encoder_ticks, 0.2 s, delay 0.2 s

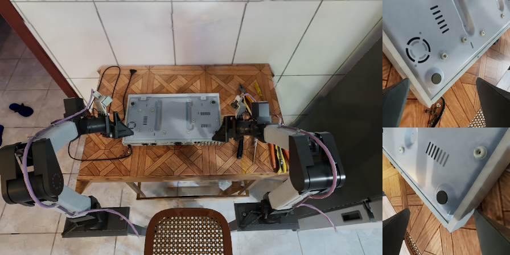R joints 4 95 41 -1 -48 5, 304 -159 47, 34 77 -55, 42 -64 -64, 83. L joints 10 94 49 -18 54 12, 326 230 75, 41 -75 -52, -45 -66 60, 87. Camera -85 -13 856, 47 -3 -88, -3 -100 1
2095,3123,2514,2042,1506,2102,83,2157,3116,2609,1847,2660,2184,87

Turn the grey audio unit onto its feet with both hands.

2084,3125,2524,2039,1501,2086,83,2162,3138,2567,1860,2666,2197,87
